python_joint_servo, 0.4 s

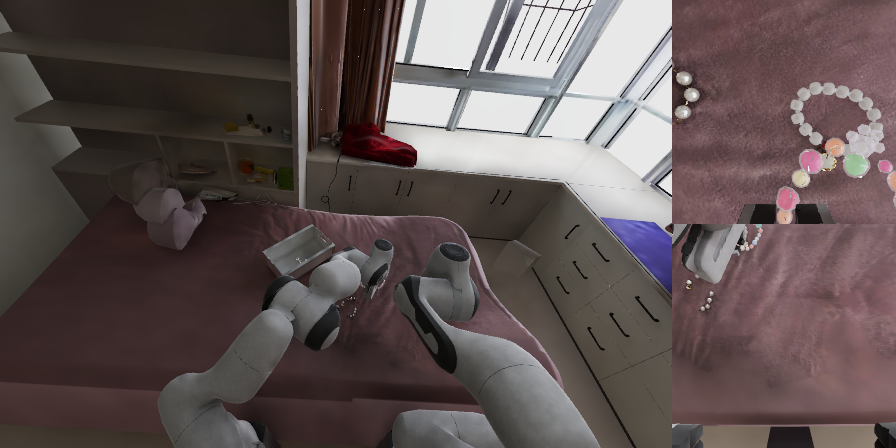R joints 0 -39 -1 -158 1 121 45, 337 -280 356, 4 2 -100, -1 -100 -2, 78. L joints -41 57 4 -74 -5 132 -55, 584 -179 75, 0 -1 -100, 91 -42 1, 9. Camera -111 -7 1148, 71 1 -71, 4 -100 3
right.servo_j([0.003, -0.684, -0.012, -2.754, 0.013, 2.108, 0.779])
right.gripper.move(0.078)
left.servo_j([-0.719, 1.002, 0.075, -1.293, -0.089, 2.301, -0.968])
left.gripper.move(0.009)

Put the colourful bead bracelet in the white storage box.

left.servo_j([-0.630, 0.867, 0.079, -1.449, -0.079, 2.308, -0.801])
left.gripper.move(0.007)
